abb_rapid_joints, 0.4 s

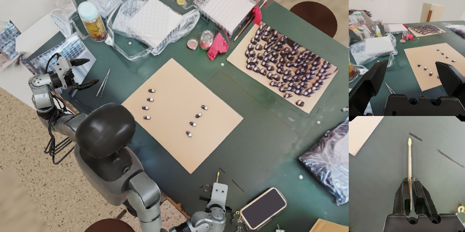R joints 16 -41 -35 -17 3 35 70, 167 -316 19, 49 29 -83, 51 -86 0, 4. L joints 7 44 98 -47 -35 87 -82, 155 282 227, 90 -34 -26, -34 -94 4, 82. Camera 39 -219 1113, 21 20 -96, 69 -73 0
T_ROB_R: MoveAbsJ [16.4,-40.9,-34.7,-17.2,3.2,34.9,69.7], vmax, fine, tool0;
T_ROB_R: g_MoveTo 3.6;
T_ROB_L: MoveAbsJ [6.6,44.0,97.8,-46.8,-34.8,86.6,-82.2], vmax, fine, tool0;
T_ROB_L: g_MoveTo 81.7;

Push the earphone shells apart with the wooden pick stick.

T_ROB_R: MoveAbsJ [16.2,-40.1,-33.5,-15.2,2.7,32.7,68.9], vmax, fine, tool0;
T_ROB_R: g_MoveTo 0.0;
T_ROB_L: g_MoveTo 81.8;
